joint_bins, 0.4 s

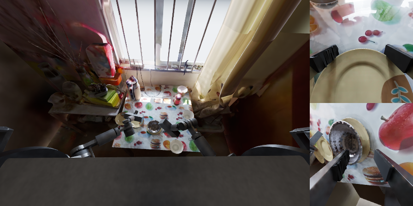R joints 103 -95 -97 -74 6 66 58, 426 -65 76, 28 40 -87, -51 -71 -49, 45. L joints 68 92 -50 -48 26 45 -57, 607 164 29, 63 -16 -76, -25 -97 0, 90. Torso joints 225. Base. Camera 62 2 976, 59 -1 -81, -1 -100 0

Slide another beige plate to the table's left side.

128 128 128 128 128 128 128 119 136 121 133 113 116 124 148 239 128 128 128 128
